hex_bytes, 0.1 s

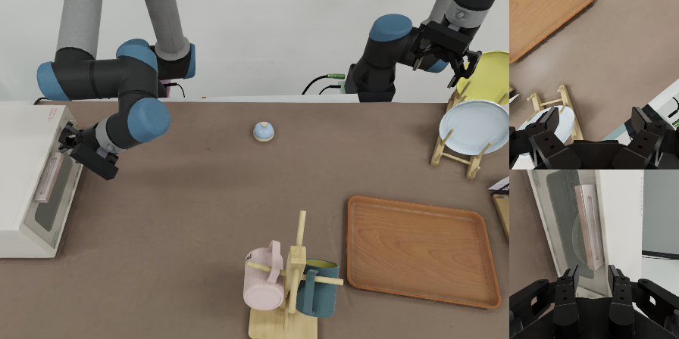R -412 692 499, -79 60 15, -58 -80 13, 36. L 444 608 681, 2 100 -1, -73 2 68, 85. Camera 918, 1 83 55, 100 -1 0

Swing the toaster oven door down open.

8317E880A7BE8167E1940800800800800800800001
